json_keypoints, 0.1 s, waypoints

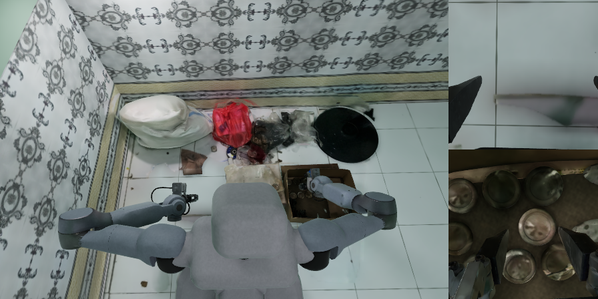R 414 -427 39, 29 0 -96, 0 -100 0, 51. L 316 259 231, 42 0 -91, 0 -100 0, 101. Camera -93 42 1557, 45 1 -89, -2 -100 -2
{"right": {"points": [378.6, -426.8, 153.3, 413.5, -391.0, 38.6, 413.8, -462.1, 38.5]}, "left": {"points": [265.5, 258.5, 340.2, 316.0, 197.9, 231.3, 315.7, 319.2, 231.3]}}

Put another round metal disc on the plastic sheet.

{"right": {"points": [378.8, -428.6, 143.0, 413.7, -392.9, 28.2, 414.0, -464.1, 28.3]}, "left": {"points": [266.1, 259.2, 340.5, 316.4, 199.0, 231.4, 316.1, 320.2, 231.6]}}
